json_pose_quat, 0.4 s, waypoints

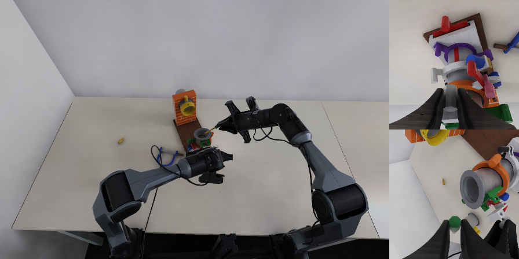R 344 -44 292, 28 72 -63, -45 -48 -75, 10. L 281 2 182, 52 1 -85, 2 100 2, 13. Camera -117 41 929, 57 2 -82, 3 -100 0
{"right": {"position": [0.344, -0.044, 0.292], "rotation": [0.429, -0.861, 0.272, -0.026], "gripper": 0.010}, "left": {"position": [0.281, 0.002, 0.182], "rotation": [0.272, 0.012, 0.962, 0.007], "gripper": 0.013}}

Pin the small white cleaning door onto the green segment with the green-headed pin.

{"right": {"position": [0.344, -0.046, 0.294], "rotation": [0.428, -0.862, 0.271, -0.034], "gripper": 0.000}, "left": {"position": [0.284, -0.004, 0.183], "rotation": [0.274, 0.010, 0.962, 0.002], "gripper": 0.000}}
